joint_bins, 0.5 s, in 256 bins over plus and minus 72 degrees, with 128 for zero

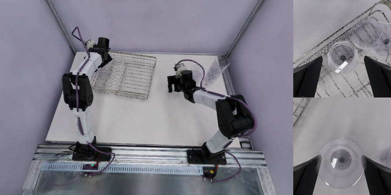R joints 20 96 50 11 3 2, 417 -154 84, 79 25 -56, 30 -95 -1, 83. L joints -6 121 106 -40 -33 -43, 523 326 131, 52 50 -69, 73 -68 6, 82. Camera -150 14 889, 50 1 -87, 3 -100 1

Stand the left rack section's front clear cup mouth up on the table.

128 129 127 130 128 128 193 128 130 128 129 128 128 234
